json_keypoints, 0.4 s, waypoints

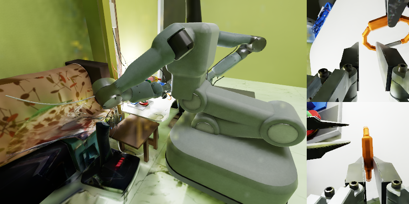R 181 -206 65, 82 14 -56, -6 -94 -33, 11. L 216 -183 82, 14 -88 -46, -58 30 -75, 18. Camera -223 800 567, 44 -77 -46, -87 -49 -1
{"right": {"points": [83.1, -223.5, 132.0, 182.1, -191.8, 70.1, 180.3, -220.6, 59.9]}, "left": {"points": [198.8, -78.3, 137.3, 205.0, -177.6, 67.6, 227.0, -189.1, 96.2]}}

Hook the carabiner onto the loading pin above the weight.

{"right": {"points": [83.2, -223.6, 132.0, 181.9, -197.0, 68.4, 180.6, -215.8, 61.7]}, "left": {"points": [198.6, -71.1, 141.1, 204.7, -170.2, 71.2, 226.7, -181.9, 100.0]}}
